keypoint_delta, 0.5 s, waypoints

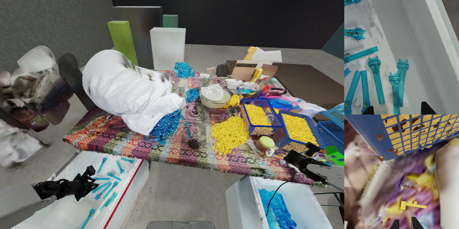R 656 630 279, 41 69 60, 76 11 -64, 9. L -422 714 165, 31 88 35, 75 0 -66, 35. Base. Camera 715, 0 72 69, 100 0 0

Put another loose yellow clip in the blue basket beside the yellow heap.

R469386660431531482426525511 L500500500503500497497500503 B500500500
